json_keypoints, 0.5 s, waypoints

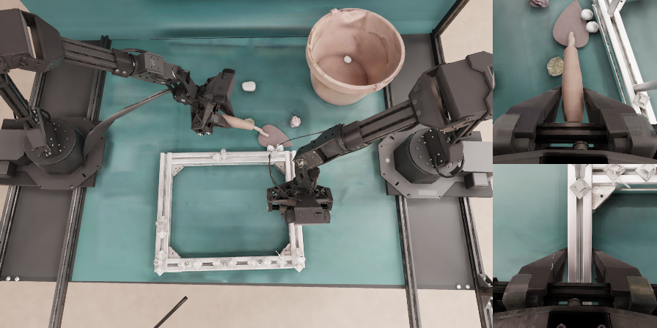R -166 -138 22, -52 -2 -85, -4 100 0, 30. L 92 36 54, -17 -63 -76, -98 22 4, 26. Camera -302 -6 895, 31 -1 -95, 2 -100 1
{"right": {"points": [-103.2, -135.5, 124.7, -164.8, -163.0, 22.3, -166.9, -113.1, 22.4]}, "left": {"points": [111.8, 111.0, 145.1, 69.1, 40.5, 54.8, 114.2, 30.6, 53.1]}}

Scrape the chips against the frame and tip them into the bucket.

{"right": {"points": [-103.2, -135.4, 124.5, -165.6, -148.0, 22.3, -166.5, -128.0, 22.4]}, "left": {"points": [105.5, 114.7, 133.3, 62.3, 45.8, 43.3, 96.8, 37.8, 39.9]}}
